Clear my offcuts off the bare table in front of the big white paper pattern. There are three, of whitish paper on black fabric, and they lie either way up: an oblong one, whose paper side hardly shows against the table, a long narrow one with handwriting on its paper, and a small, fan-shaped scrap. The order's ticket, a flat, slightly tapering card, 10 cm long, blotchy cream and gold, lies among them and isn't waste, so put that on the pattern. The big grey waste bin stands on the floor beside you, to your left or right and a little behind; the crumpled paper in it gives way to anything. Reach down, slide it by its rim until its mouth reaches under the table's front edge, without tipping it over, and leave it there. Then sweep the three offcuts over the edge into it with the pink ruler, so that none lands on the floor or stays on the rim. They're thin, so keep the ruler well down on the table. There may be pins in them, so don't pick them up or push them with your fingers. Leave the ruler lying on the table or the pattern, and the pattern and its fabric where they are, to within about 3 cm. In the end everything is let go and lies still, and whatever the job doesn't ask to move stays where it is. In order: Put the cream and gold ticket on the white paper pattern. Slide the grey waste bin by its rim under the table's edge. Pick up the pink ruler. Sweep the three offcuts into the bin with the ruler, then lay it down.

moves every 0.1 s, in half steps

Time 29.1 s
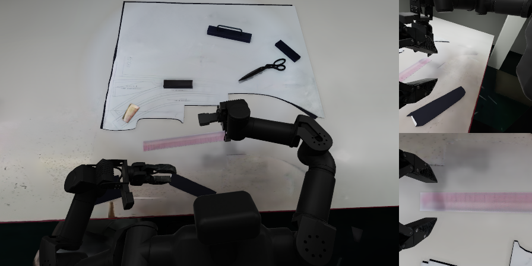C568 R528774359500600500486500599075e591694310 L474738300586550506455582465055e392723225

L497508518515522523500e492498568
L492508521514520524500e493492564
L486506523514518524500e494488562
L481506524515516523500e493484556
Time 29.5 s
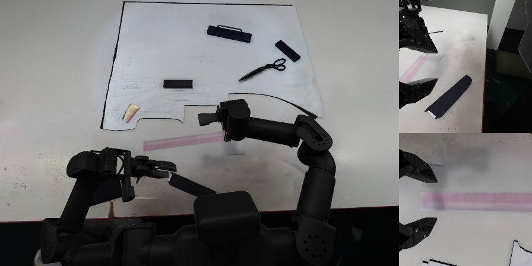C568 R528774359500600500486500599075e591694310 L472740303577564500437575480055e391722238

L479506525513514522500e495482550
L475506524510512523500e494480546
L475502524511510521500e496478540
L475500522509508519500e496480532
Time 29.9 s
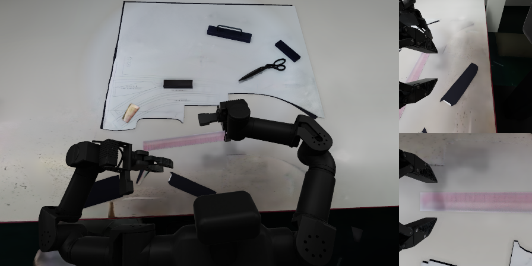C568 R528774359500600500486500599075e591694310 L467741308566575500425566491055e390718246

L476500521508506517500e497482526
L479498517507506514500e496484522
L482500514505504512500e498486516
L487500511504502507500e497490512
